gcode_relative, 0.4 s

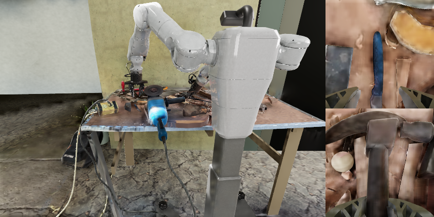R 588 55 28, 43 42 -80, 69 -73 -1, 20. L 468 443 88, 17 4 -98, 27 -96 0, 37. Camera -701 355 402, 94 -7 -33, -8 -100 0

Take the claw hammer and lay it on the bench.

T1 G91 G1 X-23.5 Y-1.0 Z60.9 A-0.2 B0.2 C7.8 S0.0
T2 G91 G1 X0.0 Y0.0 Z0.0 A0.0 B0.0 C0.0 S37.9
